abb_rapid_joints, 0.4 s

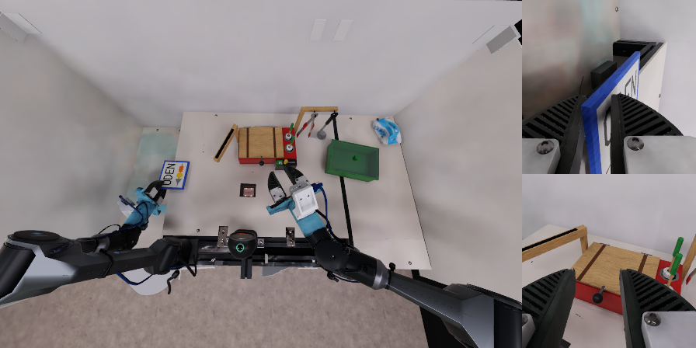R joints 67 57 -27 86 -41 -71, 254 -78 228, 87 41 -28, 43 -90 1, 35. L joints 73 107 -15 80 -62 -92, 253 413 13, 88 -6 -47, 47 -5 88, 19. Camera 115 -16 691, 28 -1 -96, 2 -100 1
T_ROB_R: MoveAbsJ [67.1,56.7,-27.4,85.9,-41.2,-70.8], vmax, fine, tool0;
T_ROB_R: g_MoveTo 35.5;
T_ROB_L: MoveAbsJ [73.5,106.6,-14.5,79.6,-61.9,-92.0], vmax, fine, tool0;
T_ROB_L: g_MoveTo 18.7;

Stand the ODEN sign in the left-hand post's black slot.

T_ROB_R: g_MoveTo 34.7;
T_ROB_L: MoveAbsJ [72.9,88.8,-15.1,90.3,-58.7,-113.3], vmax, fine, tool0;
T_ROB_L: g_MoveTo 0.0;
